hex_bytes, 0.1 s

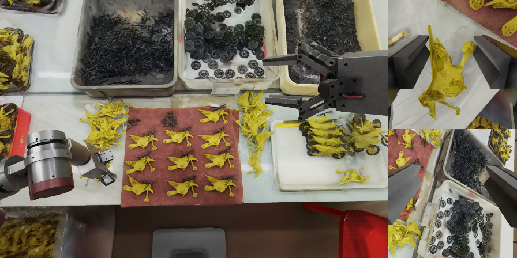R 141 400 224, -70 62 36, -18 -64 74, 60. L -272 775 113, 0 100 0, 50 0 -87, 44. Camera 820, 0 95 31, 100 0 0

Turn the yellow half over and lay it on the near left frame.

8948538957EA87B7D8466800800800800800800904
